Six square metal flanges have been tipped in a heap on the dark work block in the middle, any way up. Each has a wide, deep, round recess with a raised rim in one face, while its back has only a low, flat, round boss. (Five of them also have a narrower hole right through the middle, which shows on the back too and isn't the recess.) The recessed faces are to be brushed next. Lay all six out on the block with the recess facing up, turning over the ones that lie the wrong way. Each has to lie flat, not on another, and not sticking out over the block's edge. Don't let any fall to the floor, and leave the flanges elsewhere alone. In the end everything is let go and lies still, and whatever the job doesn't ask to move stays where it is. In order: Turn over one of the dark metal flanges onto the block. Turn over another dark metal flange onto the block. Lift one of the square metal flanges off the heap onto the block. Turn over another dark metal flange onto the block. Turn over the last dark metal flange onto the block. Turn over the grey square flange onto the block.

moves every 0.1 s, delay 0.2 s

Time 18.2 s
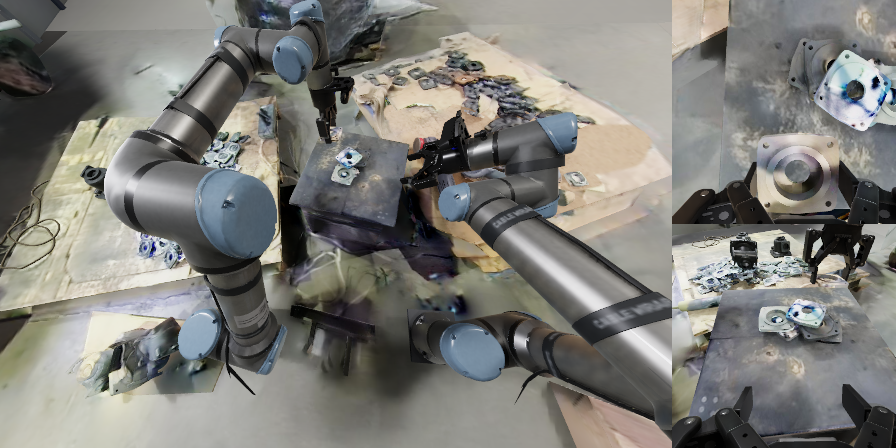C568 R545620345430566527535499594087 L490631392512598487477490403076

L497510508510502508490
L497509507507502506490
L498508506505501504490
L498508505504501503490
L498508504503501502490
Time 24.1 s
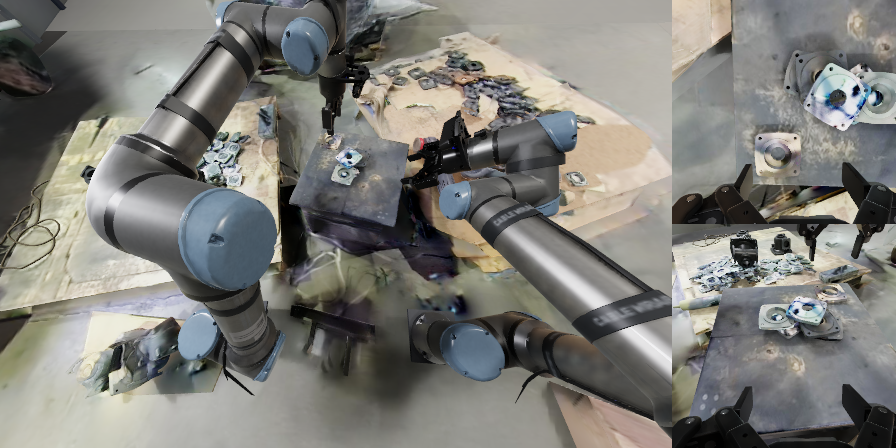C568 R546620345431567526535500594087 L493618389500600500474500403088

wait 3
L501501500
L502501498500496500500
L505503495500491500500
L507504492501485500500
L510506488501480500500
L512507485501474500500
L514508482500470499500
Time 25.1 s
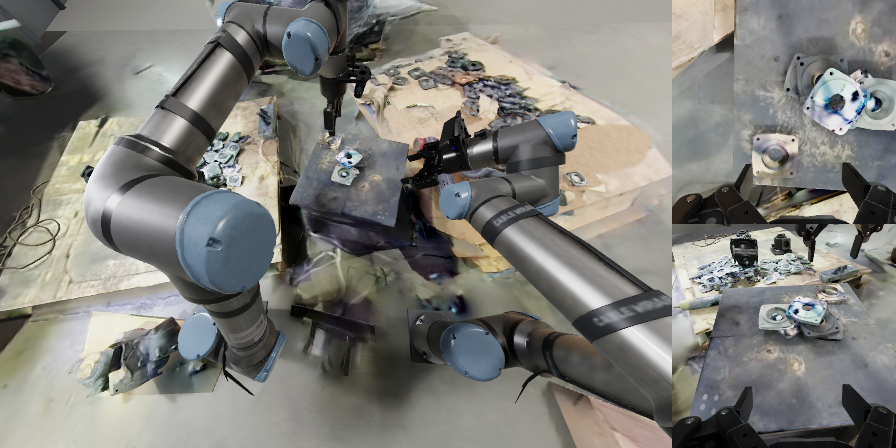C568 R546620345431567526535500594087 L494618388500600500480500402088

L515509479500466499500
L516510477500463499500
L517511476500461498500
L517511475500460498500
L517511474500460498500
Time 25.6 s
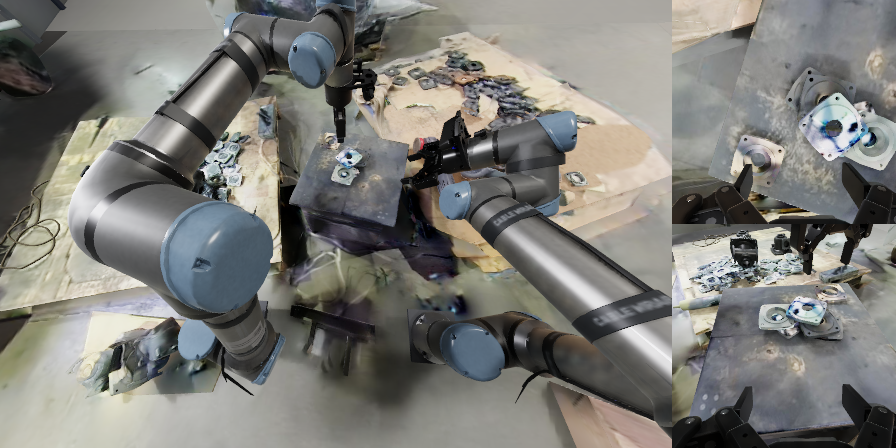C568 R545620345431567526535500594087 L498620382500600500512500401088

L516511475500462498500
L514510476500464499500
L513510478500467499500
L511509480500471499500
L509507484500476499500
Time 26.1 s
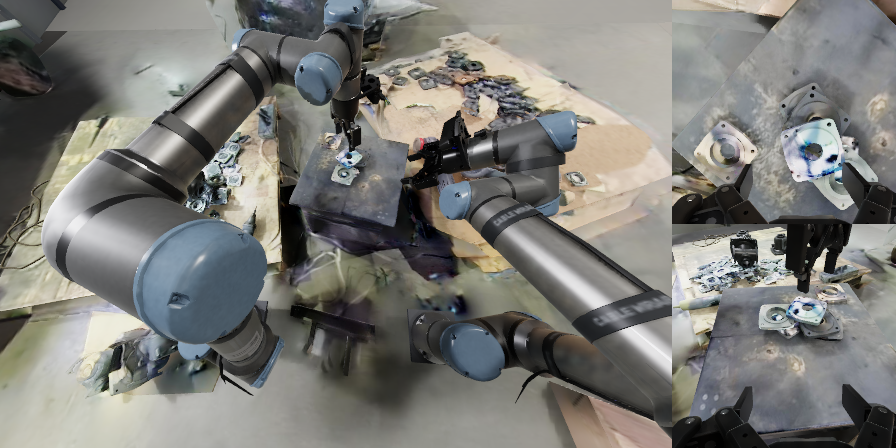C568 R545620345431567526535500594087 L503623375502600501550500413088

L506505488500483499500
L504504492500489499500
L503502496500494500500
L502502498500497500500
hold
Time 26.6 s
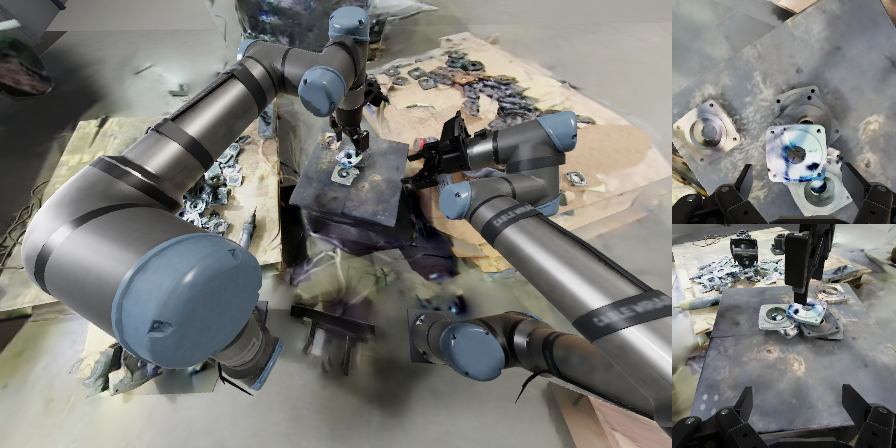C568 R545620345431567526535500594087 L505625370502600501568500427088

hold
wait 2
L500507500
L500513500
L500518501
L500516501
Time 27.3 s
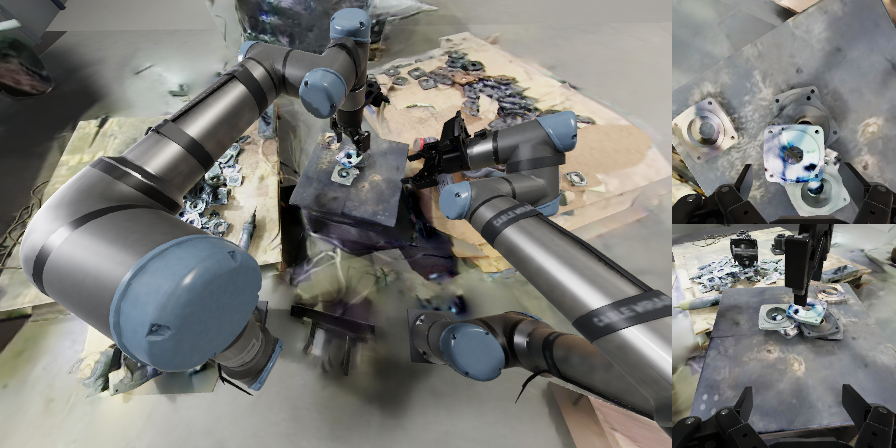C568 R545620345431567526535500594087 L505626370502600502570500428088

L500519501
L500520501
L500523500
L500519500
L500516500
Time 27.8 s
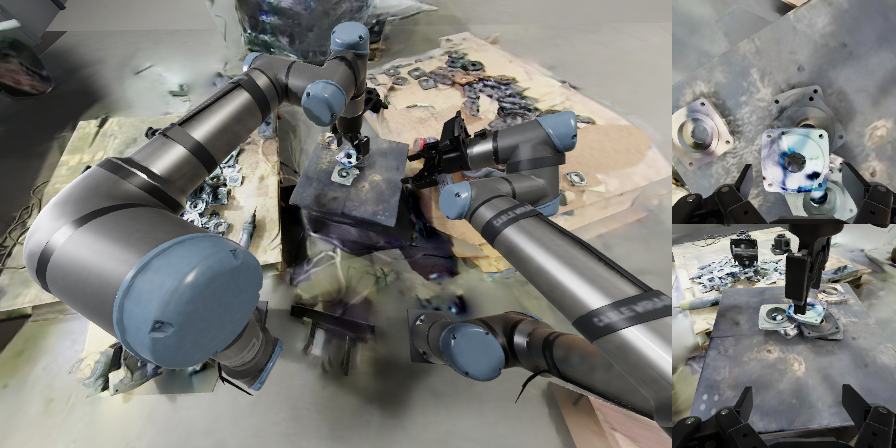C568 R545620345431567526535500594087 L505630370502600502570500428088

L500513500
L500510500
L500508500
L500505500500500500493
L500504500500500500493
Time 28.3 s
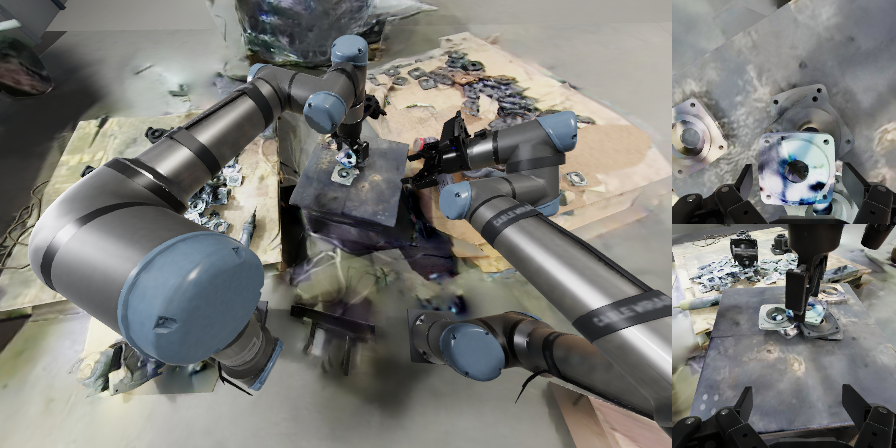C568 R545620345431567526535500594087 L505635370502600502570500428088

L500502500500500500466
L500502500500500500466
L500501500500500500472
L500501500500500500473
L500494500499500500478
